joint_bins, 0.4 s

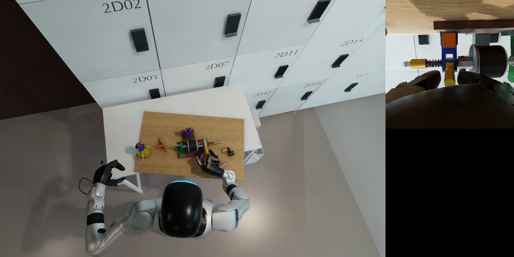R joints -23 -30 72 43 -98 63 -70, 301 -77 82, 97 22 -11, -21 98 3, 22, tips -27 70 135, -27 99 127, -55 42 57. L joints 56 56 33 -16 -18 -6 -13, 152 287 135, 21 -80 -56, 97 24 3, 27, tips 26 64 128, 31 100 127, 56 43 50. Camera -14 -21 1181, 36 2 -93, 8 -100 1

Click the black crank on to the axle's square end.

145 99 139 84 106 143 157 77 128 128 128 128 128 128 128 128 128 128 128 128 128 128 128 128 87 128 128 128 128 128 128 128 128 128
